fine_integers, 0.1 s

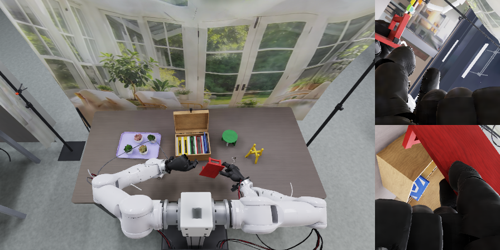R 329 -151 153, 17 98 9, -97 16 17, 3, tips 20 -135 188, 18 -152 184, -2 -123 118, 10 -123 107, 24 -120 99. L 343 -3 241, 24 -87 -43, -7 -45 89, 23, tips -20 123 196, -19 155 193, -28 122 116, -12 121 111, 6 120 103. Camera -180 16 1365, 57 1 -82, -1 -100 -2
32921,-15131,15322,-9300,13197,12467,265,2013,-13466,18787,1767,-15198,18412,-247,-12274,11834,1002,-12316,10732,2358,-12036,9913,34296,-340,24139,20205,805,2846,2255,-1956,12343,19589,-1906,15530,19338,-2751,12235,11641,-1186,12054,11124,610,11955,10348

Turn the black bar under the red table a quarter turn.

33447,-15784,16044,-12033,12330,10649,0,1990,-13498,18778,1771,-15199,18413,-248,-12274,11834,1002,-12317,10732,2356,-12037,9910,34339,-301,24149,20176,791,2867,2505,-1950,12348,19587,-1903,15524,19335,-2751,12235,11640,-1186,12054,11123,611,11954,10350
